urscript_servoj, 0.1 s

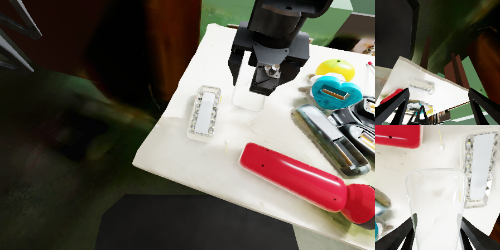R joints -101 27 96 -103 -66 83 57, 448 -94 93, 0 0 -100, 34 94 0, 54. L joints 124 -71 -114 115 -75 30 75, 435 261 175, 9 -30 -95, 95 30 0, 84. Torso joints 280. Base. Camera 218 26 326, 51 0 -86, 0 -100 0
servoj([-1.7546, 0.4643, 1.6791, -1.8047, -1.1541, 1.4542, 0.9954]) # right
rq_move(116) # right
servoj([2.1719, -1.2341, -1.9911, 2.0100, -1.3024, 0.5254, 1.3160]) # left
rq_move(41) # left
set_torso([0.280])
set_base([0.000, 0.000, 0.0000])

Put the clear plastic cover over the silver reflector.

servoj([-1.7546, 0.4475, 1.6725, -1.8120, -1.1538, 1.4600, 0.9956]) # right
rq_move(130) # right
rq_move(38) # left
set_base([0.000, 0.000, -0.0005])
